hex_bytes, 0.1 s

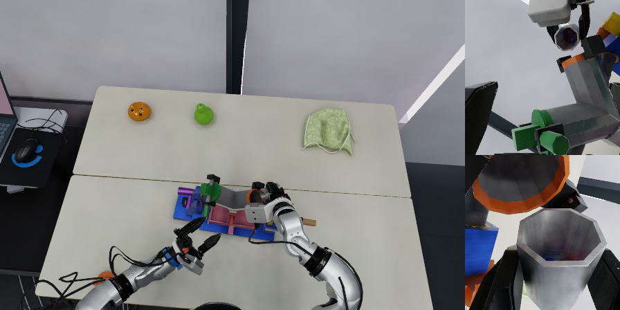R 108 894 359, -18 62 76, -21 -78 58, 39. L -56 890 250, 80 -23 55, 42 87 -26, 81. Camera 1109, 0 88 47, 100 0 0

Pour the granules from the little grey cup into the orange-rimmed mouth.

8068127F07D579278EFFF800800800800800800011
